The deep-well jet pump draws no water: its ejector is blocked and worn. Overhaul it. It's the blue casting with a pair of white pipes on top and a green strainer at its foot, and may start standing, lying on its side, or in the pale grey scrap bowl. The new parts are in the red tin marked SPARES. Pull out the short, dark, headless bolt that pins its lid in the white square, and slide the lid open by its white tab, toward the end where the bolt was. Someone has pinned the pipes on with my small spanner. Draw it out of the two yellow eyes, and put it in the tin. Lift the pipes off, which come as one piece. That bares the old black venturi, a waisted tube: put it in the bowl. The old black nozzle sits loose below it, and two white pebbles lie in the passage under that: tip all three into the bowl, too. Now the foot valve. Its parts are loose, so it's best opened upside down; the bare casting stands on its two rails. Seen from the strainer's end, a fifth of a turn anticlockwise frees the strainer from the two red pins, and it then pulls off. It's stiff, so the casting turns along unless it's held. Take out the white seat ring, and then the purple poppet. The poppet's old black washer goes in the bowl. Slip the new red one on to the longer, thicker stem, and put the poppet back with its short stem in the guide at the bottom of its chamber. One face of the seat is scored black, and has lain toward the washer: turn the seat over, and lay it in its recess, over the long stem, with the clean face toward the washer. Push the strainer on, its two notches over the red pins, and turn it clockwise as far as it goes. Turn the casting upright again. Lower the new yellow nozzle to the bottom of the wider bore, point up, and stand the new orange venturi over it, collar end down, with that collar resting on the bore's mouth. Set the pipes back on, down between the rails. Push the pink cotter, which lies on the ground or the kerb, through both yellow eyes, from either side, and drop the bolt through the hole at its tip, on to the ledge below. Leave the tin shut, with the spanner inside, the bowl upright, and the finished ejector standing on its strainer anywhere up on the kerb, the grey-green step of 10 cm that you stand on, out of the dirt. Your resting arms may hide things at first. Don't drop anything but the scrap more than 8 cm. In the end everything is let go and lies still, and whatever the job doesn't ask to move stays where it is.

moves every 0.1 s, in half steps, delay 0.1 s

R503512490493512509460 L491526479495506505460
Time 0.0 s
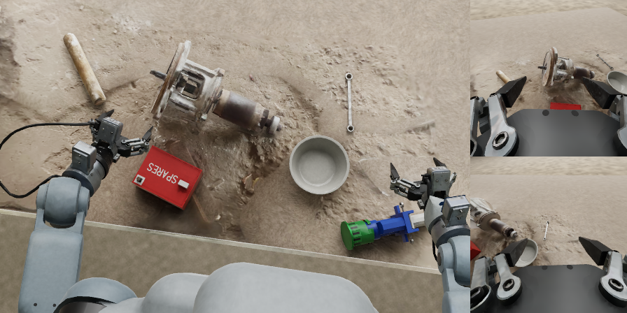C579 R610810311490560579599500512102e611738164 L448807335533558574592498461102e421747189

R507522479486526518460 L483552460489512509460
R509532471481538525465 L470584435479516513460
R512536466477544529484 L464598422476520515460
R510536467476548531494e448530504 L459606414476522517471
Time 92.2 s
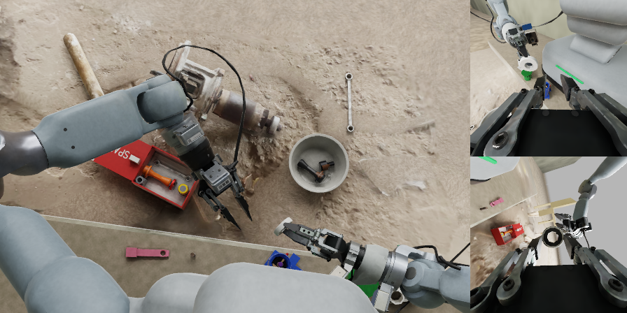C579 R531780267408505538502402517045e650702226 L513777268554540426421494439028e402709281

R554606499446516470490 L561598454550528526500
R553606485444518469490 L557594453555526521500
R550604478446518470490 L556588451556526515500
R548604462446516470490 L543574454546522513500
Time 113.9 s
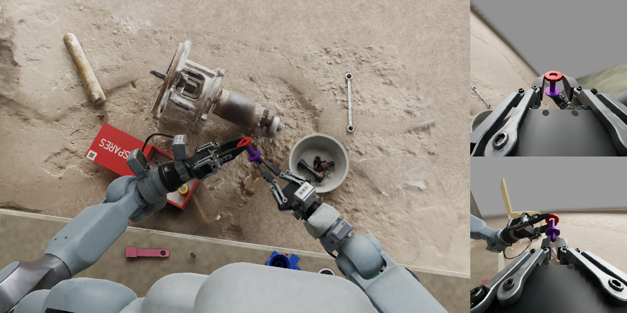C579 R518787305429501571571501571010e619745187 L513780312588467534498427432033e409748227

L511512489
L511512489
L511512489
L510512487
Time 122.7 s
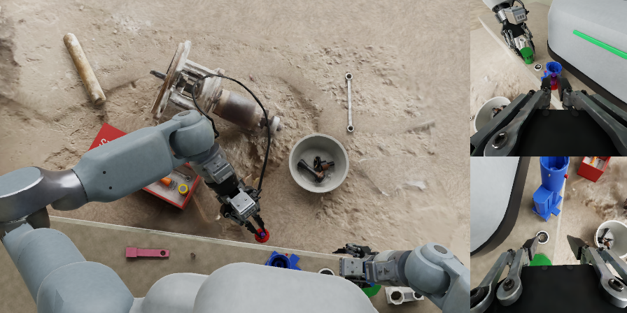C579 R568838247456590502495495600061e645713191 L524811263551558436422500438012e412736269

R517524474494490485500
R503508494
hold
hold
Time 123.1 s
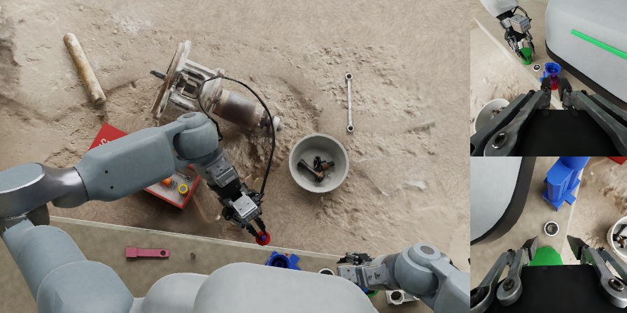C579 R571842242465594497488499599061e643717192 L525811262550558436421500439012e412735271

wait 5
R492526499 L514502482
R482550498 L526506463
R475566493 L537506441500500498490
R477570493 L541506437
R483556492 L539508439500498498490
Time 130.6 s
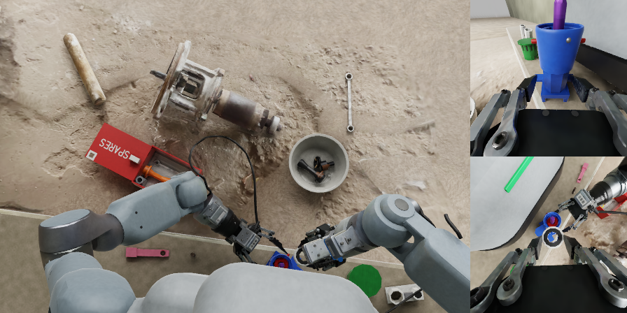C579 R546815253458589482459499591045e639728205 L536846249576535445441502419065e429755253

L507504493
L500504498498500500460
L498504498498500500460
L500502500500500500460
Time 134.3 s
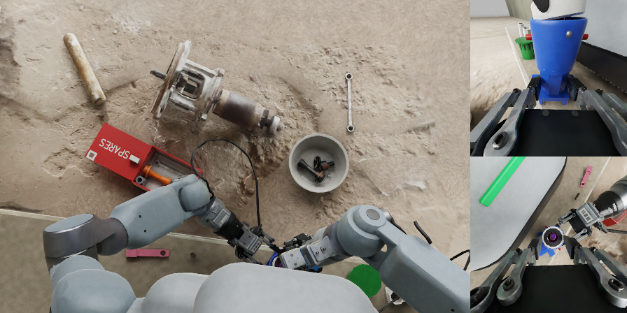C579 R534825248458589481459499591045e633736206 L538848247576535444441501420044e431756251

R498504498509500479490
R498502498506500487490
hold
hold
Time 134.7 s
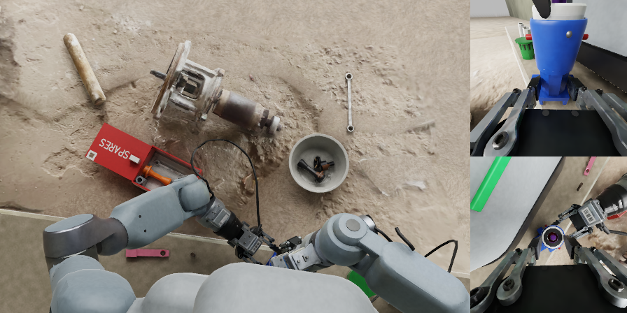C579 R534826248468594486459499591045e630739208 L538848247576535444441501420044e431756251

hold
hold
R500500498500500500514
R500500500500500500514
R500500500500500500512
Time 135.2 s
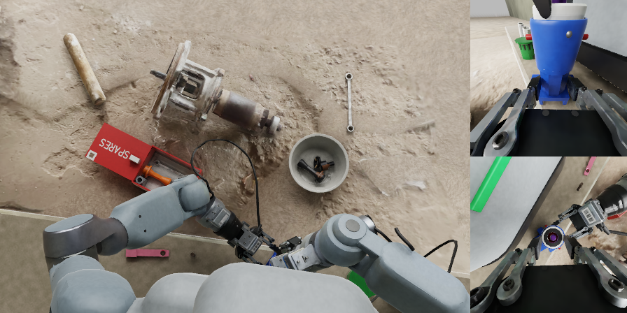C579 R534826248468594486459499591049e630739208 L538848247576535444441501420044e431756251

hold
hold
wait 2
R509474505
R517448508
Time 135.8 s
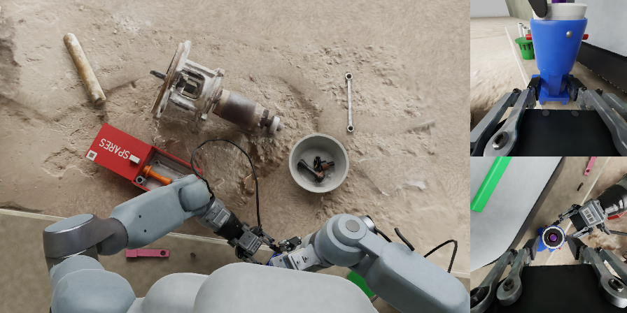C579 R534825248468594486459500591057e631738207 L538848247576535444441501420044e431756251

R555456507500500502540
R587478499499502504540
R618514490497504504534
R623534483497502506516
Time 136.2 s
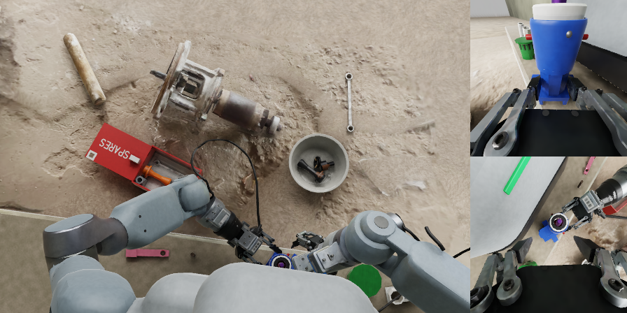C579 R544819248467593485459500591085e638729205 L538848247576535444441501420044e431756251

R635548480496504502506
R635548480496504502500
R632546478495504505500
R634548478495504505500
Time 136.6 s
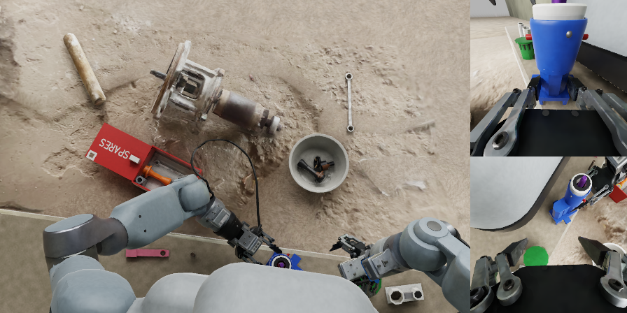C579 R567825245461591485460498592100e647711198 L538848247576535444441501420044e431756251

R619542481496504502500
R599536484496504500500
R554520493
R524508499
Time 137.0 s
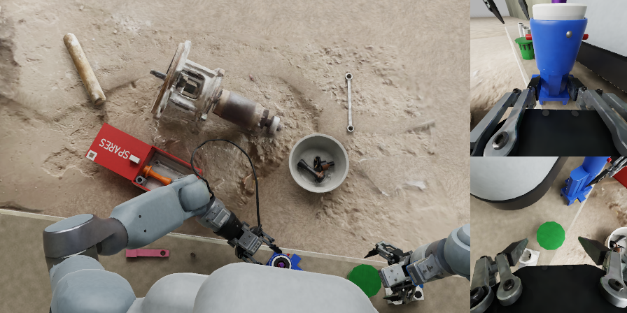C579 R589833241457589483461499592100e650703197 L538848247576535444441501420044e431756251

hold
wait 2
R492520497
R481542494
R474556489
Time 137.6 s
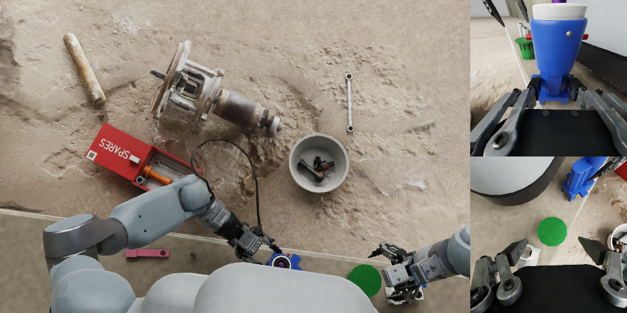C579 R591836241458589483462500592100e649705197 L538848247576535444441501420044e431756251

R476556487
R483544490
R487530492
R496516497
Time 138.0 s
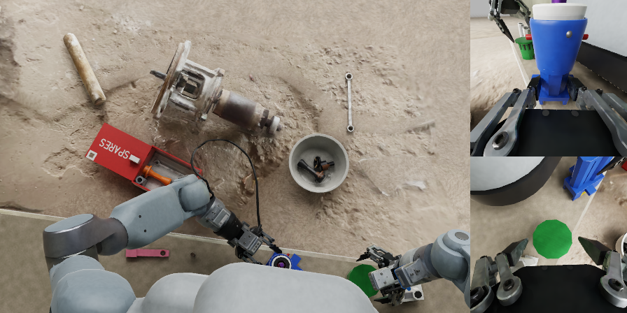C579 R586846239458589483462500593100e646713197 L538848247576535444441501420044e431756251

R498508496
R500504498500500500460
R500504498500500500460
R500502498500500500460
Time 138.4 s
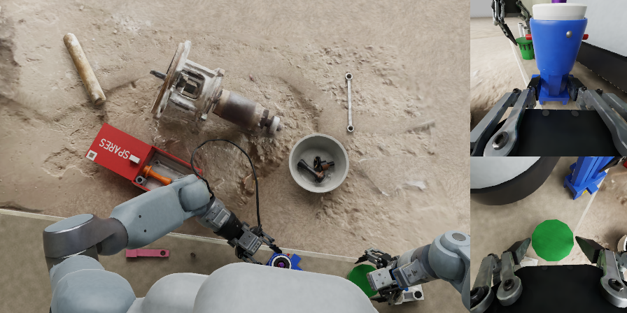C579 R586847239458589483462500593086e645714197 L538848247576535444441501420044e431756251

R500502498500500500460
R500502498500500500460
R500502498500500500460
hold
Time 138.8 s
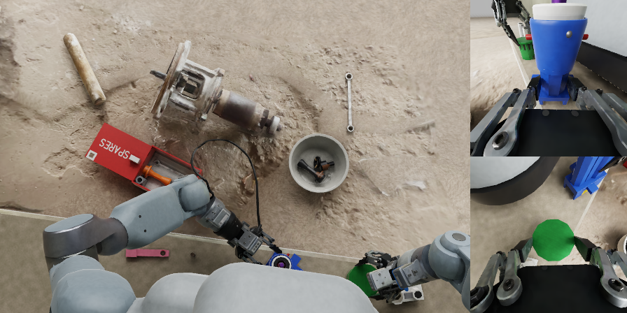C579 R586847239458589483462500593080e646714197 L538848247576535444441501420044e431756251

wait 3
R498470498
R498438498
R461416527500482502490
R423414550500466502490
R397414577504458503490
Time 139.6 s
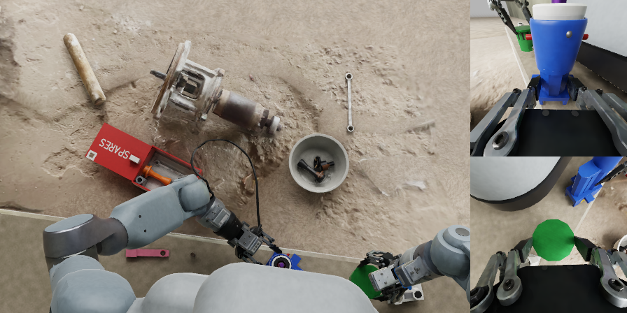C579 R583836240460589478455502589080e647711198 L538848247576535444441501420044e431756251

R399418579506456503490
R399420579504456503490
R402420574504456501490
R403422576504456501490
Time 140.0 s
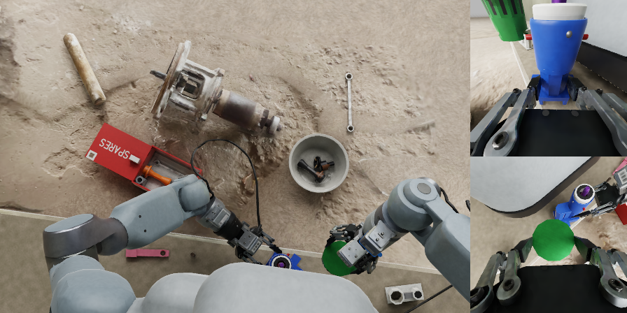C579 R564821253468589467430501572080e641724212 L538848247576535444441501420044e431756251

R402422574502456504490e469500673
R419434564502462502490
R449448557503468496490
R473472529502482498490
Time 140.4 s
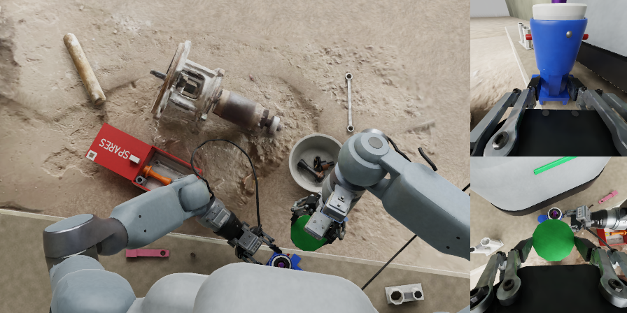C579 R546807265476588460413499550080e634728239 L538848247576535444441501420044e431756251

R496492515502494498490
R506502499
hold
hold
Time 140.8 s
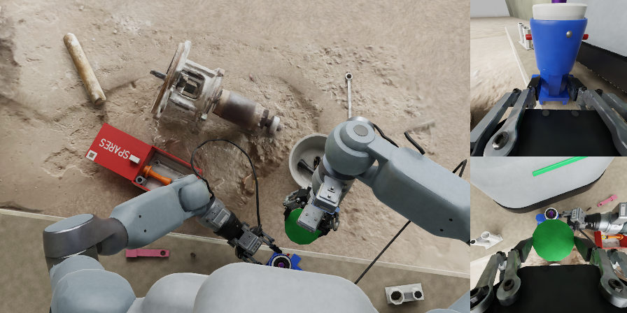C579 R544804268479589459411500545080e632725247 L538848247576535444441501420044e431756251

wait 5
R487502475
R474504451
R463506428500500500490e508490499
R460506422e509484505
R464508424500500500490
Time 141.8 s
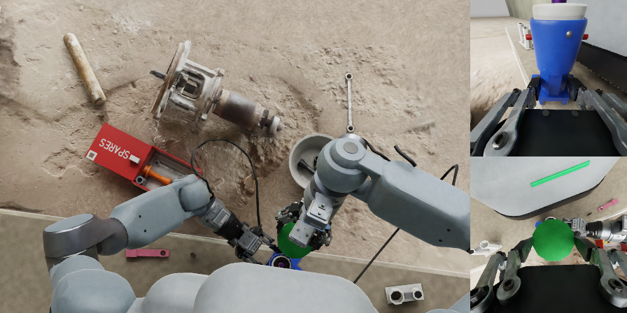C579 R539806258479589460412500547080e632725247 L538848247576535444441501420044e431756251

R465510426
R476522449e497496508
R487534473e496490521
R500526496
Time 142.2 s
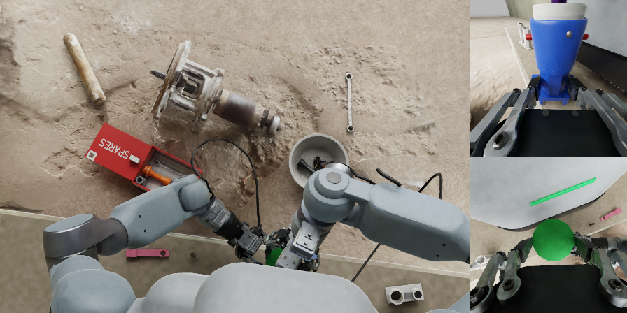C579 R533808247478589460412500547080e632725247 L538848247576535444441501420044e431756251

R502512500
hold
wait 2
R498506502
R500512502
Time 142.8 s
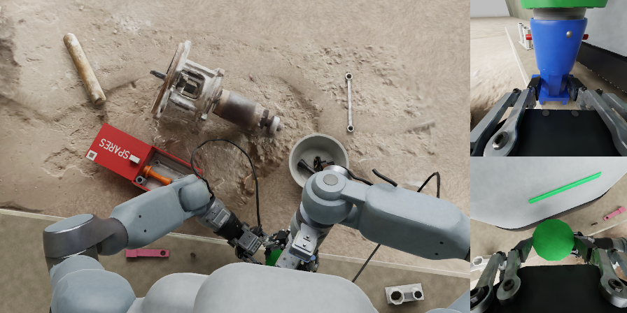C579 R533811246479589460412500547080e632724249 L538848247576535444441501420044e431756251

R500510500
R500510498e500484518
R498514498e499480522
R504510500
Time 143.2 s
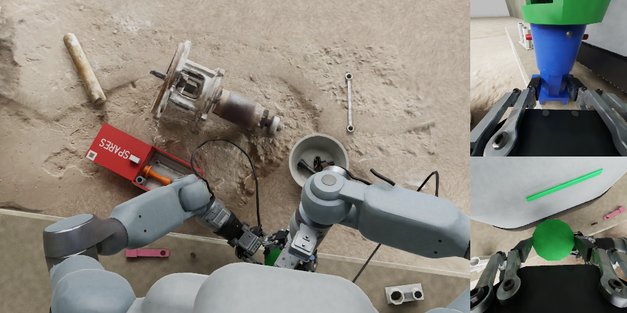C579 R533813247478589460412500547080e631723250 L538848247576535444441501420044e431756251

R502510498
R500512500
R500510500e497490512
R498510500e498490514
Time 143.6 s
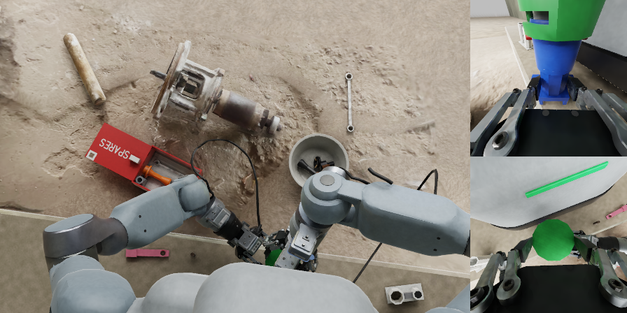C579 R533815247479589460412500547080e631722252 L538848247576535444441501420044e431756251

R500514500
R500514500
R500512500
R500512500
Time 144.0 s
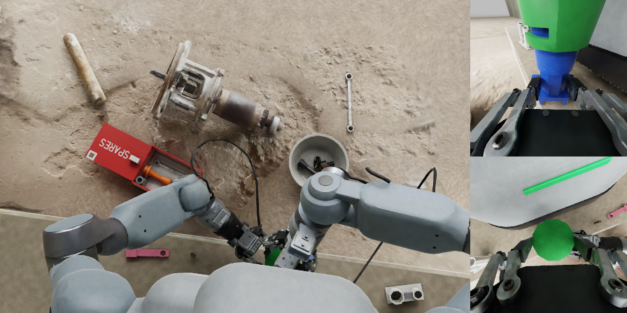C579 R533817247479589460412500547080e631721253 L538848247576535444441501420044e431756251

R500514500
R500512500e497494510
R500512498e497492510
R500510500
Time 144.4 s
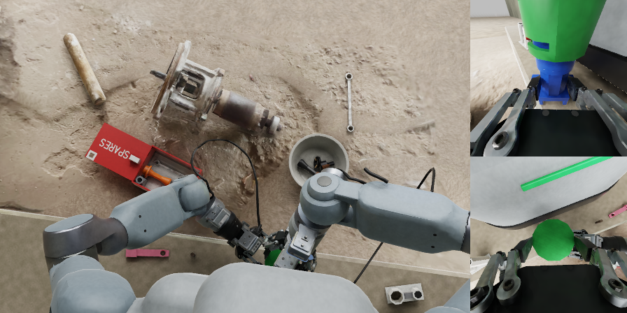C579 R533820247478589460412500547080e630721254 L538848247576535444441501420044e431756251

R500508500
R500500500
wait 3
R500500500500514500490
R498500500500528500490
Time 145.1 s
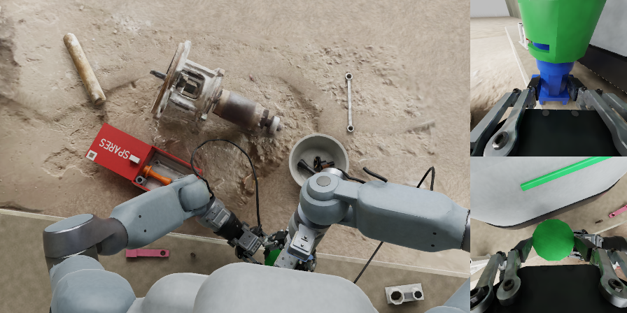C579 R533820247478589460412500548080e631720254 L538848247576535444441501420044e431756251

R498500500500534500490
R498500502500536500490
R498500500500538500490
R498500500500538500490
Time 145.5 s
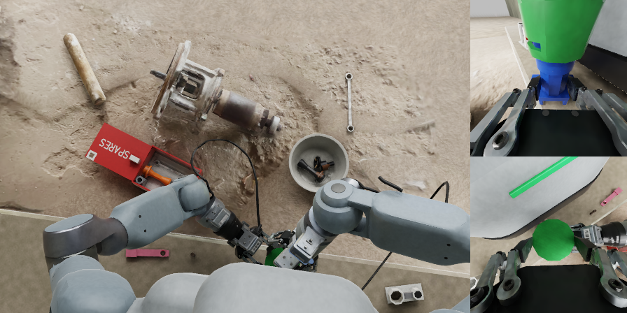C579 R533820247470589465424500565080e635720248 L538848247576535444441501420044e431756251

R498500500500538502490
R498500500500538502490
R498500500500538500490
R498500500500538500490
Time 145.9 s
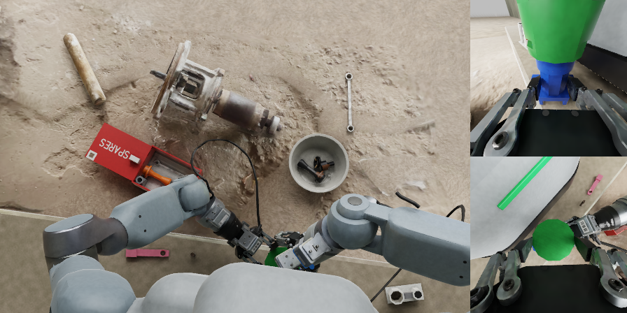C579 R532820248461589476448500585080e640718237 L538848247576535444441501420044e431756251

R500500500500538500490
R500500500500538500490
R498500500500536500490e509504444
R500500498500536500490e507506445
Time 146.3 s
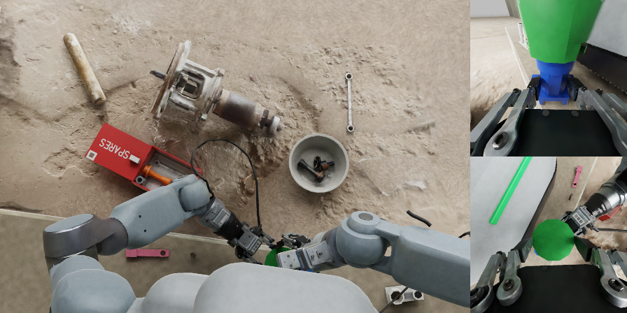C579 R532820248456589488473500596080e643718228 L538848247576535444441501420044e431756251

R500500500500536500490
R500500498500532500490
R500500498500526500490
R500500498498522500490
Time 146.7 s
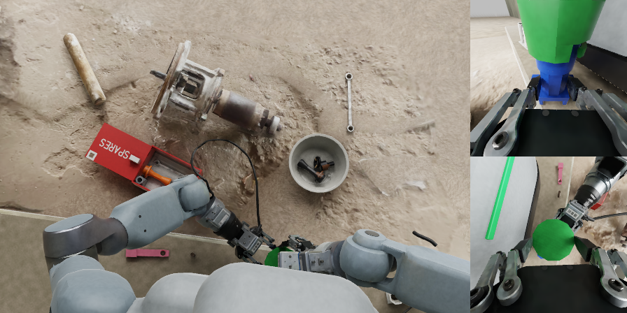C579 R532820248454589499497500600080e644718219 L538848247576535444441501420044e431756251

R500500500498520500490
R500500500500520500490
R500500498500520500490
R500500498500520502490
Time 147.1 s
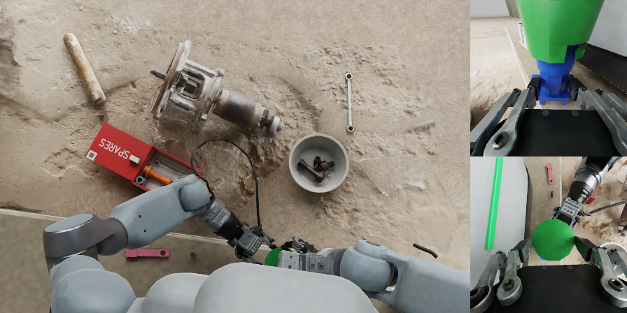C579 R532820249455589505511500599080e645718215 L538848247576535444440501420044e431756251

R500500500500500500490
R500500500500500500490
hold
hold
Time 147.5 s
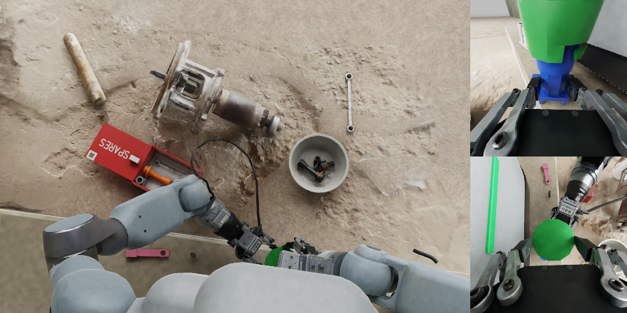C579 R532820249455589507516500599080e645719213 L538848246576535444440501420045e431756251

hold
hold
R500500500500500500522
R500500500500500500522
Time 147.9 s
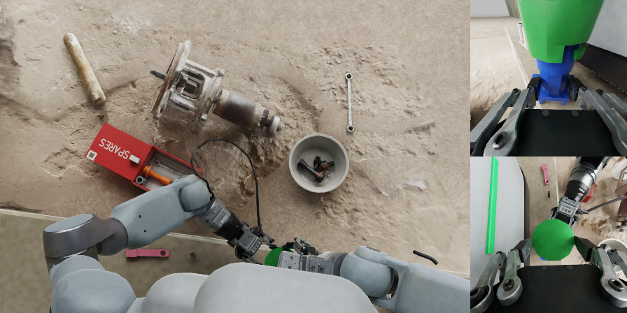C579 R532820249455589508516500599080e645719213 L538848246575535444440501420045e431756251

R500500500500500500520
R500500500500500500507
hold
hold
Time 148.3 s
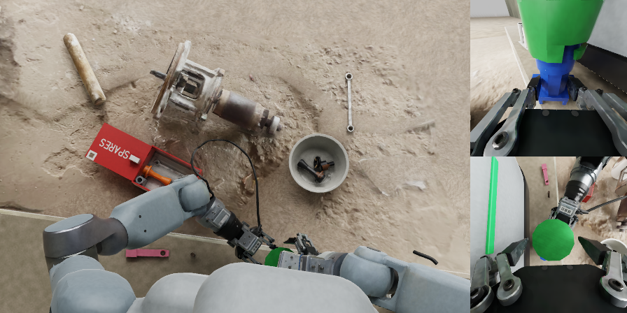C579 R532820249455589508516500599100e645718213 L538848246575535444440501420045e431756251

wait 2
R506476499
R512450499
R537448522502496498460
R558458545505494495460
R582490575509492491466 L500478500
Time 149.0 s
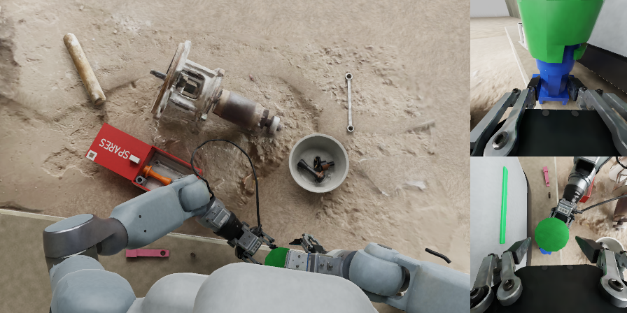C579 R537812250456589507515500599082e648712212 L538848246575535444440501420045e430756251

R589512586509488489485 L500456500
R598540591510490485495 L516452532500486500490
R595552587510492487500 L536460564500472498490
R583572572507492489500 L539484588502462500490e492506471
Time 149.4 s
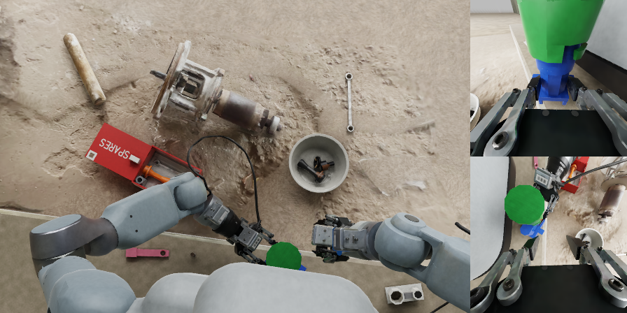C579 R554816266462592509507492600058e650706214 L538843252579536450447499415044e425755250

R579590567505494489500 L538504596502456502490e504512465
R572600558503494490500 L540512598500454502490
R571604552503494490500 L542512598498456502490
R569606550505494489500 L540512600500456502490
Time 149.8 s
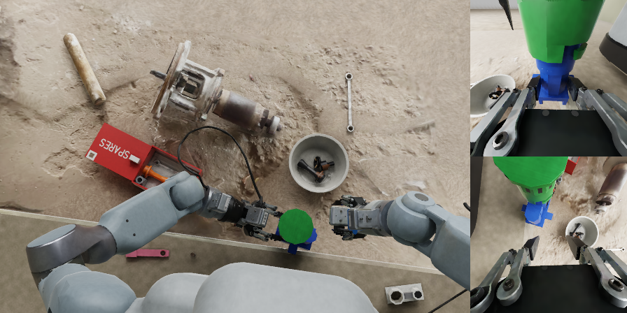C579 R568833279467594511500488599058e647712219 L545845272589540477476499403045e426756245

R569606550505494489500 L540512600500454502490
R558590543503496492500e472548520 L540512598500454502490
R551574536501498494500e476542515 L542512598500456502490
R530540516 L542510600500456502490
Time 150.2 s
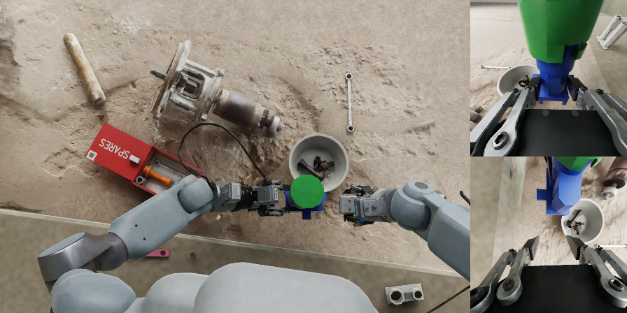C579 R578851288471595513495485599058e643720224 L552849294590543508509499400045e432759241

R517514506 L541510602500456502490e566524480
L537508590500460500490e565520486
L534506580500464500490
L521504542500482500490
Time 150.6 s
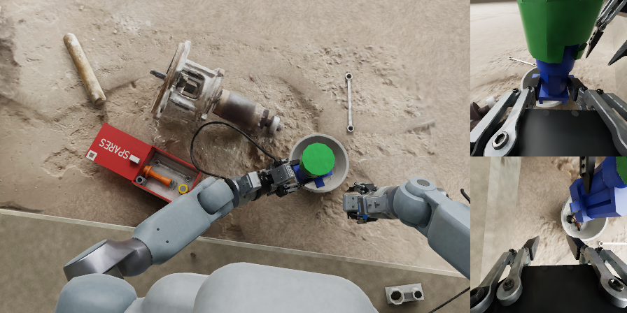C579 R581855290472595513495485599058e641723225 L558853314582545535539500408044e442763238

L514492514
L506492503
L506490503
L508488503
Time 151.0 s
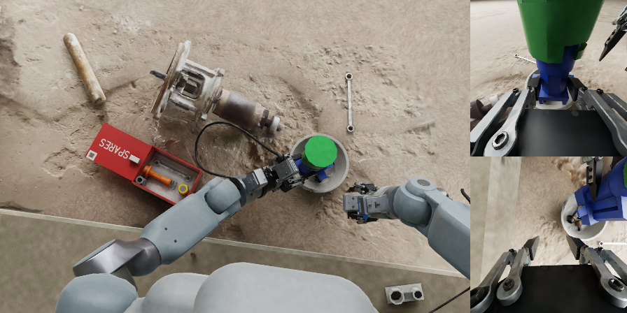C579 R581855290472595513495485599058e641723225 L559854317580546539544499410044e446764238

L508486503
L508486503
L508486503
L510486503
L510486503
L508490503
L508490503
